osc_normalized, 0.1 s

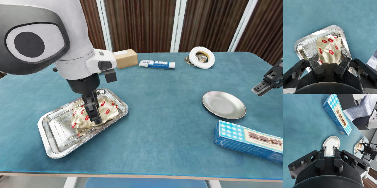R 389 -362 87, -11 55 -83, -33 76 55, 24. L 346 143 24, 0 0 -100, -92 -40 0, 80. Camera 82 -22 335, 75 5 -66, 4 -100 -3

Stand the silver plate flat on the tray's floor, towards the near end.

[0.008, -0.005, -0.004, 0.007, 0.004, -0.013, 0.42, 0.001, -0.002, 0.000, 0.000, 0.000, 0.000, -0.88]
